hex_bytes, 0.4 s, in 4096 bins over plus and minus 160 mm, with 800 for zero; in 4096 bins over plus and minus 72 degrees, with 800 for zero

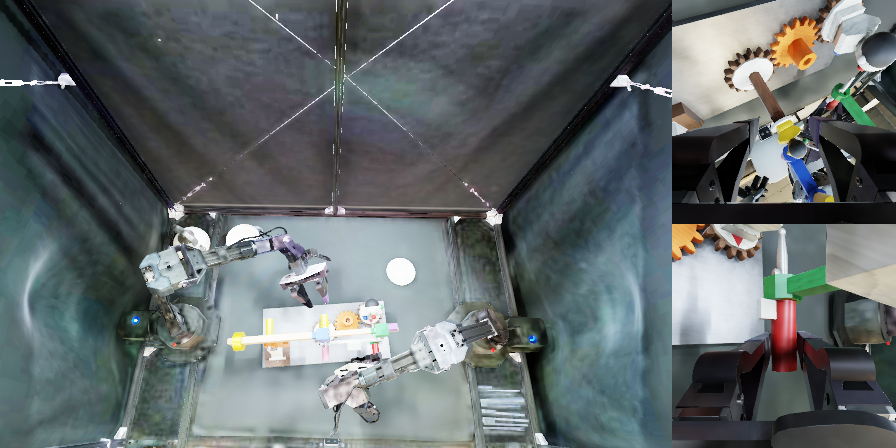R 138 1158 144, 64 59 49, 68 -74 2, 20. L -33 1120 295, 46 63 -63, 86 -49 14, 43. Camera 1256, 2 90 45, 100 -2 0

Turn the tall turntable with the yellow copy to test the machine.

7FF8098017D98047E5FFF7B47339047FA8694D8474
